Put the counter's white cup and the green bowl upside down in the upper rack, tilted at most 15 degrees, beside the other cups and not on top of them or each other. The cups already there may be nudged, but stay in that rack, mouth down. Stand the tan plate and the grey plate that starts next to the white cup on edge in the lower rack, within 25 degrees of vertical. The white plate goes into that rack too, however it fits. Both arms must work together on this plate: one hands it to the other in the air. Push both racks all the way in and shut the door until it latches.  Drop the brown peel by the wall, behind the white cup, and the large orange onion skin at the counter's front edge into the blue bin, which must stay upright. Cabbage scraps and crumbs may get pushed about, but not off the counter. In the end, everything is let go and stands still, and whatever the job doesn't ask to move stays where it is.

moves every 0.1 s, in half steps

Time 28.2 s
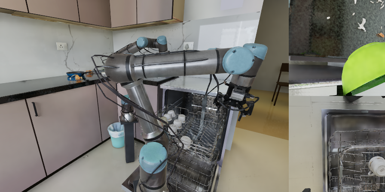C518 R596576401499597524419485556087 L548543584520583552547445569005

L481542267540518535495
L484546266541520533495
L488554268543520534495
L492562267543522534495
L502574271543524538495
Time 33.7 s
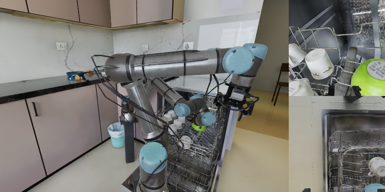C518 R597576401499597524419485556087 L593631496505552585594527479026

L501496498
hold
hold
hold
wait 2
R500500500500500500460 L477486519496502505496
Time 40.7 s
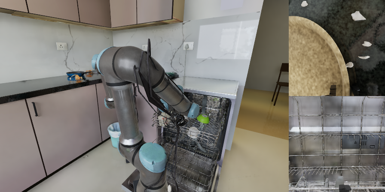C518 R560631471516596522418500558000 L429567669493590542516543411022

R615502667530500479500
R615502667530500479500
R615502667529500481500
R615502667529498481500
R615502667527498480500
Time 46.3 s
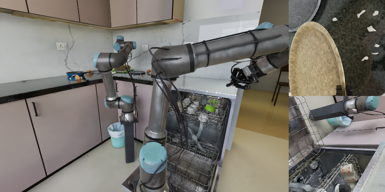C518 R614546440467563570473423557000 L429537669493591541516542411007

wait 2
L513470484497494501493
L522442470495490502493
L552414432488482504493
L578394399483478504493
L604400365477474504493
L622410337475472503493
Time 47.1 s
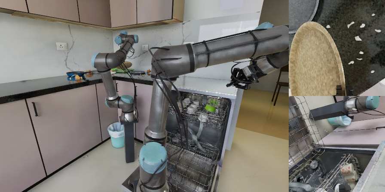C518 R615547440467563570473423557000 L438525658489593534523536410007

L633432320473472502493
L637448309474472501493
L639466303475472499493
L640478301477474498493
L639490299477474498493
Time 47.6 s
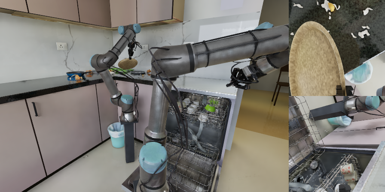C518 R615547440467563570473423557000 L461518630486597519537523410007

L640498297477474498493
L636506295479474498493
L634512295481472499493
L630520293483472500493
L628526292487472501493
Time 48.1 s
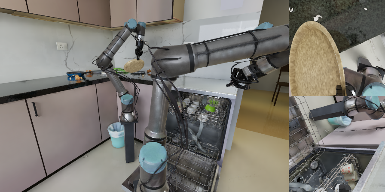C518 R614547440467563570473423557000 L483519600486599507549513414007

L625534291490472503493
L622542288493472506493
L616552286497474507493
L612562286500474506493
L609574287500476506493
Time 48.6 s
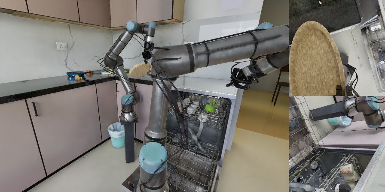C518 R614547440467563570473423557000 L501526569484599501561511421007

L606584288500478504493
L603594291498480499493
L602602293497482497493
L601612297496484494493
L600618299495486491493
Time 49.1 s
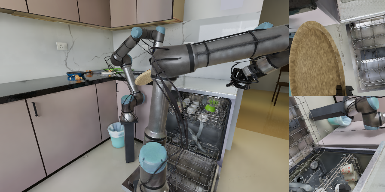C518 R614547440467563570473423557000 L518539538485599498569509428007

L601624303492488488493
L599630307491488486493
L598634309488490482493
L597638312486490480493
L595644316485490477493
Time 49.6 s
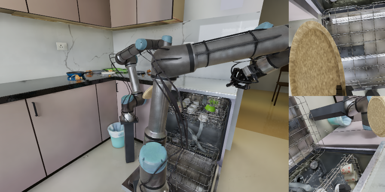C518 R614547440467563570473423557000 L531556512492599493573501432007

L595648318484490474493
L591652321483490472493
L591656323482490469493
L589660327481490467493
L586664330480490464493
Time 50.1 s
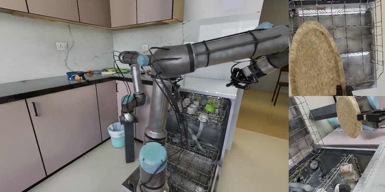C518 R614547440467563570473423557000 L547581482509598483575482437007

L583672337479490462493
L579678342477488459493
L571676358479488460493
L562674374479488462493
L549668397480490464493
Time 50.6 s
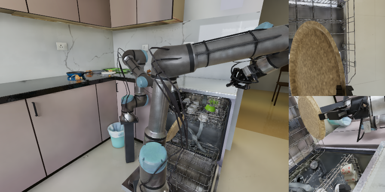C518 R614547440467563570473423557000 L559607459530592473573460444007

L539664416481490467493
L527664437484492470493
L517666455486492475493
L506662472490494481493
L500658485494496487493
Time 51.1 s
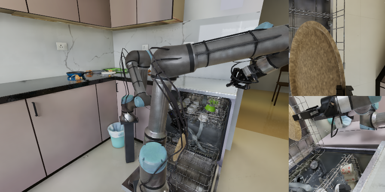C518 R614547440467563570473423557000 L563631449544584467568445451007

L495636496497498492493
L493616502
L494582504
L495552502
L497530501
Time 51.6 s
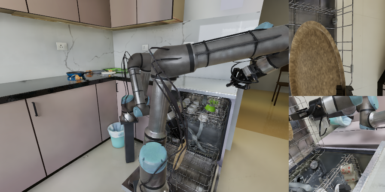C518 R614547440467563570473423557000 L563647449546582467567443452007

L497516501
L500510500
L500506500
L500504500
hold
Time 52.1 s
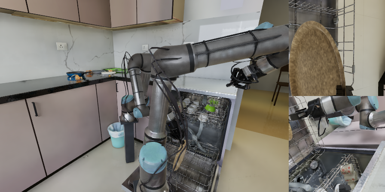C518 R614547440467563570473423557000 L563648449546582467567443452007

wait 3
L496522499
L493544495
L491568496
L488586497
L489596502
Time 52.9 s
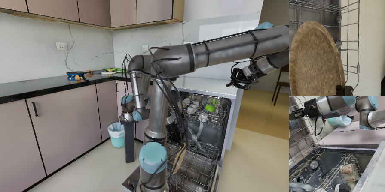C518 R614547440467563570473423557000 L562655449546582467567443452007

L488602504
L490592505
L491584505
L494570504
L494558504
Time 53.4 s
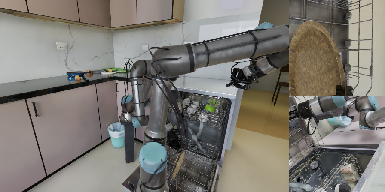C518 R614547440467563570473423557000 L560668449546582467567443452007

L497540503
L497526503
L499514502
L499508502
hold
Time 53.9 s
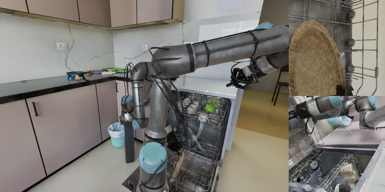C518 R614547440467563570473423557000 L560672449546582467567443452007

hold
hold
hold
hold
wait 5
L497502503501500503515
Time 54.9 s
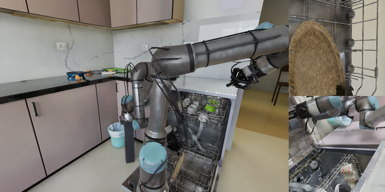C518 R614547440467563570473423557000 L560672449547582466567443452007

L497500503501500503515
L485476511501500503515
L473454520501500503515
L469414524500500500509
L465382525
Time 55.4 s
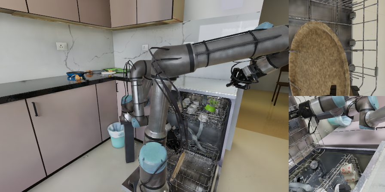C518 R614547440467563570473423557000 L558668451546583467567444452021

L469348529501504503500
L471322531502506507500
L470316550503512514500
L467316567504516523500
L461318601505522530500
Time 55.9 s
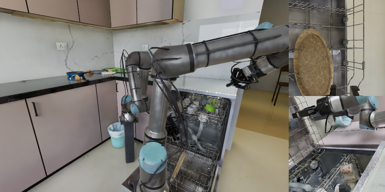C518 R614547440467563570473423557000 L553643457540585466568448448022

L452320627508526535500
L446326655509530538500
L439330674509530538500
L433340688510530536500
L429346698508528535500
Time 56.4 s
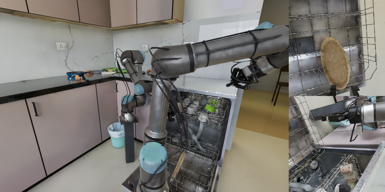C518 R614547440467563570473423557000 L546618479518593467568464436022

L424356704509526531500
L422362710511526528500
L419368713510524523500
L416372714512524520500
L416376716512522518500
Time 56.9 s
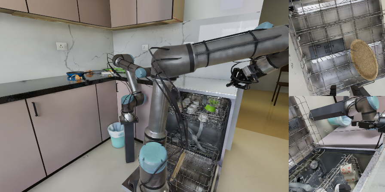C518 R614547440467563570473423557000 L535598510501596472563477426022

L413380717514520514500
L412384719515520512500
L410386718515518510500
L410390720516518508500
L409392722519518507500
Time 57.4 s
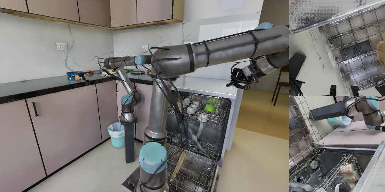C518 R614547440467563570473423557000 L523581543492598480556488418022

L409396722519518505500
L408400724520518504500
L409404727523518502500
L410408729523518502500
L412414730525518503500
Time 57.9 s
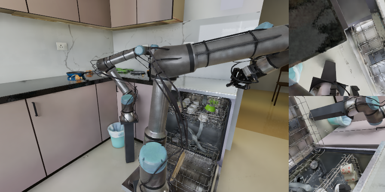C518 R614547440467563570473423557000 L511566577489599492548498412022

L413420732525518503500
L415426735525518503500
L416430736527518502500
L418436738527518502500
L419440741527516502500
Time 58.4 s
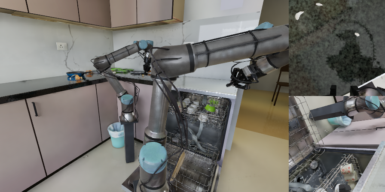C518 R614547440467563570473423557000 L499556612488599506540510409022

L420446744527516502500
L421450746527516502500
L421458746526518504500
L420462748526518504500
L422474749529520503500
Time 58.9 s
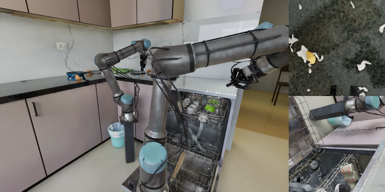C518 R614547440467563570473423557000 L489549649489597521531523408022

L422484749529520503500
L425500741527520502500
L429514732527520502500
L437532705523518502500
L444544682521516502500
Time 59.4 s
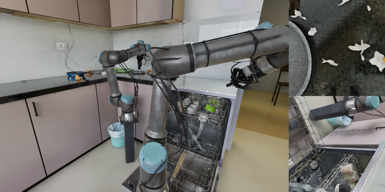C518 R614547440467563570473423557000 L480549681491594534522535409022

L455550643516514502500
L464554613513512501500
L475540574508508501500
L485528544504504500500
L491516522
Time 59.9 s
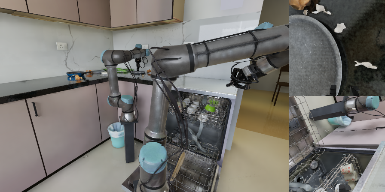C518 R614547440467563570473423557000 L474556700492591541516542411022

L496508511
L499504504
hold
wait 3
L509512510
L519526523
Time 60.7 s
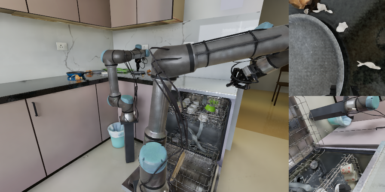C518 R614547440467563570473423557000 L474557701493591541516542411022

L523534528
L524538531
L519540529
L512540524
L506538522
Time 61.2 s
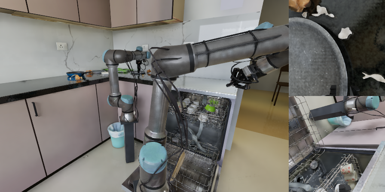C518 R614547440467563570473423557000 L477563705493591541516542411022

L503536519
L501528513
L501518509
L500510506
L499506502
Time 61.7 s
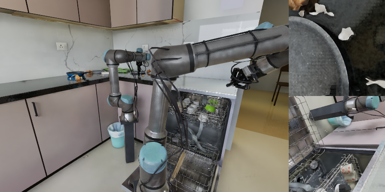C518 R614547440467563570473423557000 L477566707493591541516542411022

L499502502
hold
hold
L500502500500500500478
L500500500500500500478
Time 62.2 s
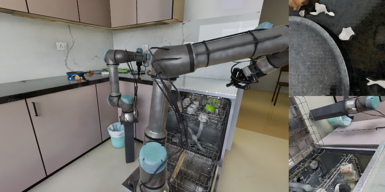C518 R614547440467563570473423557000 L477566708493591542516542411022

L500500500500500500478
hold
L500498500500500500488
L500498500500500500488
L500480500500500500488
L500464500
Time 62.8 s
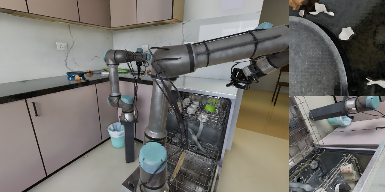C518 R614547440467563570473423557000 L477566708493591541516542411012

L500444500
L500428500
L500404500
L500382500
L500374500500500500491
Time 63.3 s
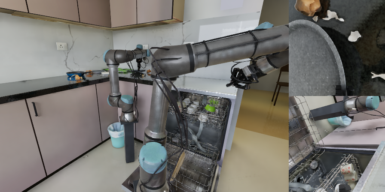C518 R614547440467563570473423557000 L477555708493591541516542411008

L500372500500500500492
L500386500500500500493
L500402500
L500432500
L500456500
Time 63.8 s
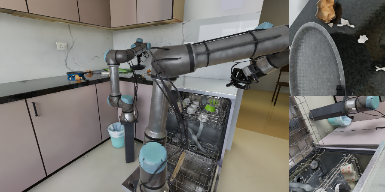C518 R614547440467563570473423557000 L477539708493591541516542411006

L500476500
L500486500
L500492500
L500496500
hold
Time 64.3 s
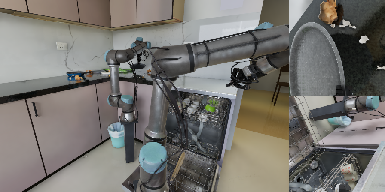C518 R614547440467563570473423557000 L477537708493591541516542411006

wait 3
L507474481502492501493
L513448462502484501493
L527424414502470501493
L539404372503460499493
L552412329501452498493
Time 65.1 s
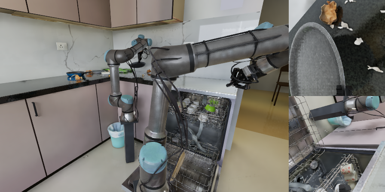C518 R614547440467563570473423557000 L480529699488591540526542413006

L559424300501448498493
L564444282499450497493
L565462272499450497493
L566478266498454495493
L566490264498456495493
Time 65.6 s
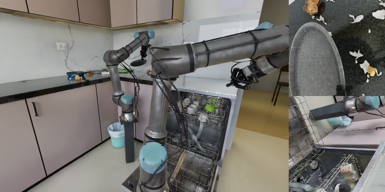C518 R614547440467563570473423557000 L491521667480591535548540422006

L565502263498458495493
L563510263498458495493
L563518263498460495493
L561522262498460495493
L560528264498462495493
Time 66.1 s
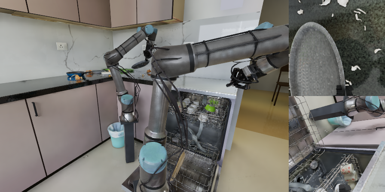C518 R614547440467563570473423557000 L502523631476593529565537434006

L560532264496464494493
L558538265496464494493
L558542265498466495493
L556548264498468495493
L554552263498468495493
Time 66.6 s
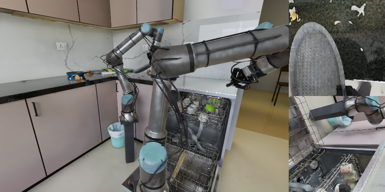C518 R614547440467563570473423557000 L512529596475594523577534446006

L551560264498470495493
L549564266498472495493
L547574269497474492493
L546580271495476491493
L546592273492480488494
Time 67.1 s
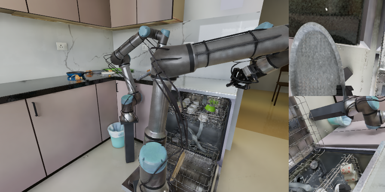C518 R614547440467563570473423557000 L520539562476595517585529457006

L545600275490484487493
L545608279487488484493
L547616282486492482494
L549624287483496476493
L549630292482498474493
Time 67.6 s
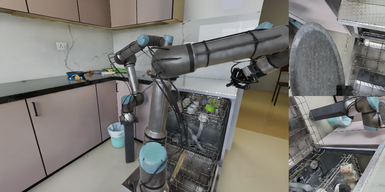C518 R614547440467563570473423557000 L528555529484598510590519461006

L552638297479502470493
L552642301478504468493
L553650308478508463493
L552654312475510460493
L552662316474512457494
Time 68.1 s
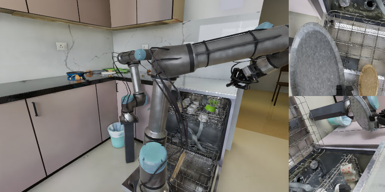C518 R614547440467563570473423557000 L537577499502600499591498458006

L550666322473514455494
L547674330471516452493
L546678340470516450493
L538676358470516450493
L534672376472516450494
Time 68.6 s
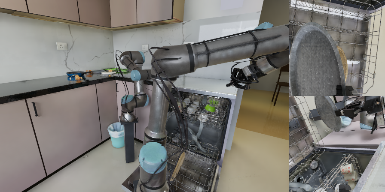C518 R614547440467563570473423557000 L544603473526595483583469453006

L524666400474514456493
L518662421477514459493
L509660443482512465494
L503662460484510470493
L496658477489508479494
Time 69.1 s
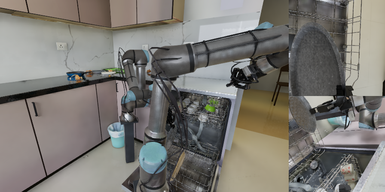C518 R614547440467563570473423557000 L547628461543585470571448453006

L494652489493506484494
L493632497495504490494
L492612503498502495494
L494578504
L494550504
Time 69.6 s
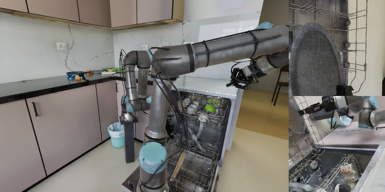C518 R614547440467563570473423557000 L546646460546582467567443453006

L497528503
L497514501
L498506499
hold
hold
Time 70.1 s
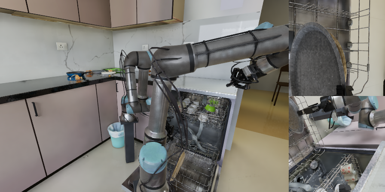C518 R614547440467563570473423557000 L546649460546582467567443453006

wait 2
L496522499
L495546496500502500494
L493570497
L490588498
L489596500
L490602503
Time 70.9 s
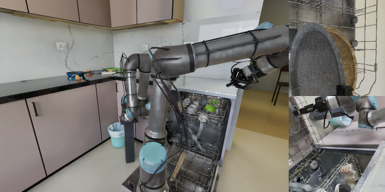C518 R614547440467563570473423557000 L545658460546582467567443452006

L491594505
L491584505
L493570506
L494558504
L497540503
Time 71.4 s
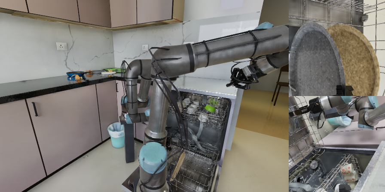C518 R614547440467563570473423557000 L544671461546582467567443452006

L497526501
L500514500
L500506500
hold
hold
